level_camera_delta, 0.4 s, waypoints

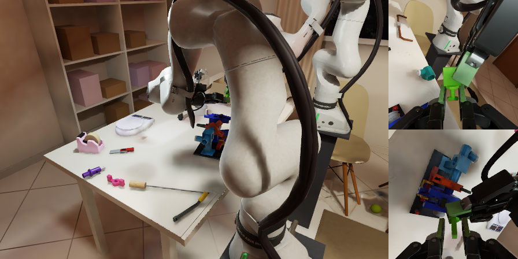R 155 377 1030, -44 89 -11, -88 -45 -14, 24. L 137 409 1022, 93 22 28, 36 -49 -79, 17. Camera 642, 0 48 88, 100 1 0

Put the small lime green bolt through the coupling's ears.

R501500500500500500497 L500499500500500500483
